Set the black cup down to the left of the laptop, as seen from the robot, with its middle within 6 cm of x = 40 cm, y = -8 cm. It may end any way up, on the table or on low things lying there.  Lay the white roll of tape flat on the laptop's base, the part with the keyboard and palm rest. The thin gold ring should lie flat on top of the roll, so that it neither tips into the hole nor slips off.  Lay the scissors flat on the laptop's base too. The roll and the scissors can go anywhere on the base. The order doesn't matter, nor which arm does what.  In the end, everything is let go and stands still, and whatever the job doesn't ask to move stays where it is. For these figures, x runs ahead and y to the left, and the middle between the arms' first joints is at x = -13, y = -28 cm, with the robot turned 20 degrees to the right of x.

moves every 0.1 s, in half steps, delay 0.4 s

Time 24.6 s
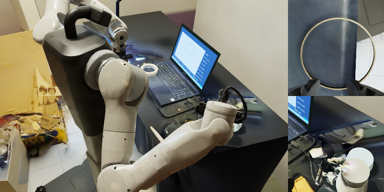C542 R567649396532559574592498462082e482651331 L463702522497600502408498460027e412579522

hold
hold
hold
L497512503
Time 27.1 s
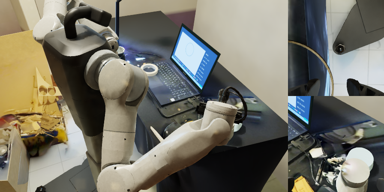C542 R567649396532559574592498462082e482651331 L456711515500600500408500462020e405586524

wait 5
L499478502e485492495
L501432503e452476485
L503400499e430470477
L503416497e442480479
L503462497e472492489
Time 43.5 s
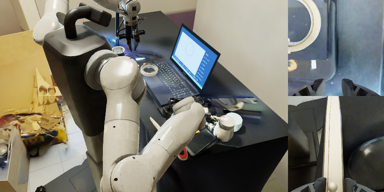C542 R521692403476589539586500551020e488627318 L484672538499600500408499461017e413576520

L504496506
L505496504
L505494504
L504494506
L504494506
L505496504
L505496504
L504494506
L504494506
R501500503e500500500 L505496504
R506498508502500501490e513496500 L505496504
R513496519504500501490e530490499 L504494506
R521496526506500502490e546484500 L504494506
R526496531506500502490e560478503 L505494504
R532496538506500502490e572472506 L505496504
R535494547507500504490e584470514 L504496506
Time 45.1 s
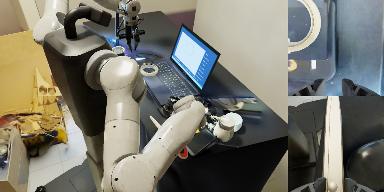C542 R522691405476588540586500551020e490626317 L484672538499600500408499461017e413576520

R539494555507502504490e591466523 L504494506
R542494564505504504490e598462534 L505494504
R544494571503506505490e603462546 L505496504
R546494580503506505490e603460559 L504494506
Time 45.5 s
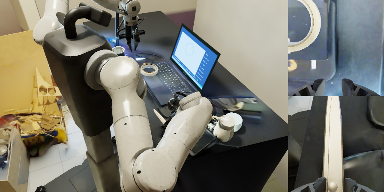C542 R527690413474585545586499551020e503621319 L484672538499600500408499461017e413576520

R545496588501508503490e601458571 L504494506
R543498596499510502490e595460583 L505494504
R537502600497510501490e589462594 L505496504
R531506605496512501490e579466606 L504496506
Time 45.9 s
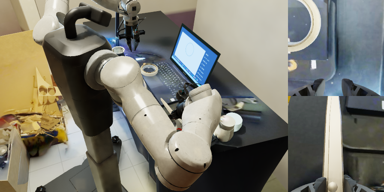C542 R535687428472582550588501548020e523613327 L484672538499600500408499461017e413576520

R524506607494512498490e569464613 L504494506
R520508607495510496490e557468617 L505494504
R510512606493510496490e543474621 L505496504
R500516603491512495490e532478622 L504496506
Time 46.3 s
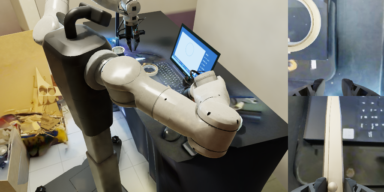C542 R542687448474581552591503541020e542605344 L484672538499600500408499461017e413576520

R491514598493510496490e521482618 L504494506
R484516589493510496490e508486612 L505494504
R480516582492510493490e500490605 L505496504
R473516571492506493490e494492597 L504496506
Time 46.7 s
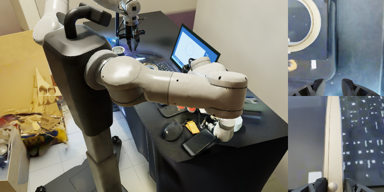C542 R544688471479583551595504532020e553599368 L484672538499600500408499461017e413576520

R471514562494504494490e490496583 L504494506
R475514551494504494490e488498570 L505494504
R478510541495504496490e488498557 L505496504
R484506531e489498541 L504494506
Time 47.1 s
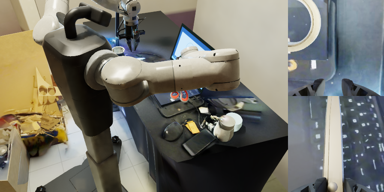C542 R540691489486587548597502525020e555596391 L484672538499600500408499461017e413576520

R493504517499502497490e493498523 L504494506
R500502506e497500510 L505496504
L505496504
L504494506
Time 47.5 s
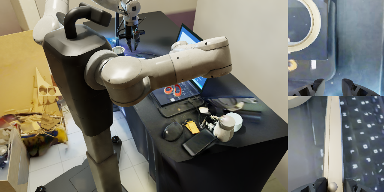C542 R534694499489589545598501522020e553596404 L484672538499600500408499461017e413576520

L504494506
L505496504
L505496504
L504494506
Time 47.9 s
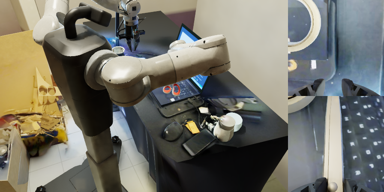C542 R534694500490589544598500521020e552596407 L484672538499600500408499461017e413576520

L504494506
L505494504
L505496504
L504496506
L504494506
L505494504
L505496504
R497518510e497508516 L504496506
R489550526e488526542 L504494506
R485562527e485532548 L505494504
R491538510e491518527 L505496504
R500512500 L504494506
L504494506
L505496504
L505496504
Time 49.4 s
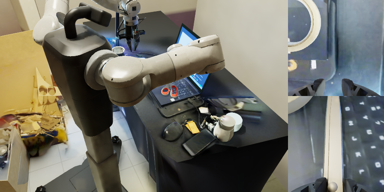C542 R532702505490589545598500522020e550599413 L484672538499600500408499461017e413576520

L504494506
L504494506
L505496504
L505496504
L504494506
L504494506
L505494504
L505496504
L504494506
R500500500500500500518 L504494506
R500500500500500500518 L505496504
R499498502500500500514 L505496504
R499496504 L504494506
R497496503 L504494506
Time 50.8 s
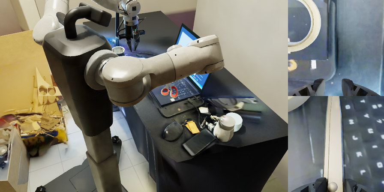C542 R532703505490589545598500521021e550600414 L484672538499600500408499461017e413576520

R497496503 L505496504
R497496503 L505494504
R497496503 L504494506
R497496503 L505496504
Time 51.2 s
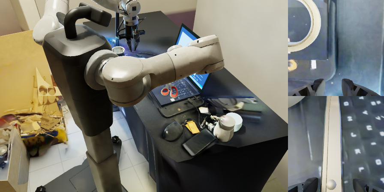C542 R532703505491589544598500521037e550600413 L484672538499600500408499461017e413576520

R497496503 L505496504
R497498503 L504494506
R497498501 L504494506
R497500501 L505494504
L505496504
L504496506
L504494506
L505494504
L505496504
L504494506
L505494504
R504478489e505486485 L505496504
R511428466e515456448 L504496506
R517388449e518434420 L504494506
R507400458e510446430 L505494504
R500452481e502474467 L505496504
R499488496 L504494506
L505494504
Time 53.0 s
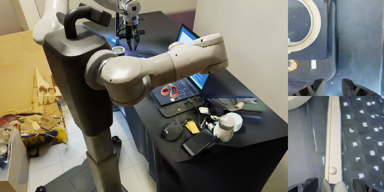C542 R533694500490589544598500521037e551595408 L484672538499600500408499461017e413576520

L505496504
L504496506
L504494506
L505494504
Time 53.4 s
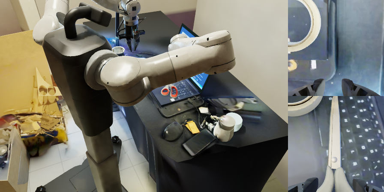C542 R534685496490589545598500521037e553589401 L484672538499600500408499461017e413576520

L505496504
L504494506
L505494504
L505496504
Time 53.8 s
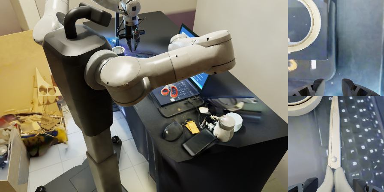C542 R534685496490589544598500521037e553589401 L484672538499600500408499461017e413576520

L504494506
L505494504
L505496504
L504494506
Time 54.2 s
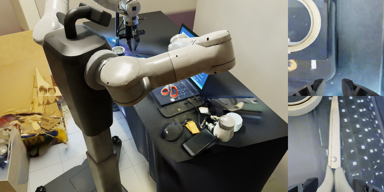C542 R534685496490589544598500521037e553589401 L484672538499600500408499461017e413576520

L504494506
L505496504
L505496504
L504494506
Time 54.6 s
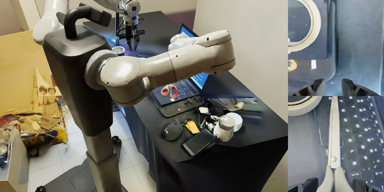C542 R534685496490589544598500521037e553589401 L484672538499600500408499461017e413576520

L505494504
L505496504
L504494506
L505494504
L505496504
done
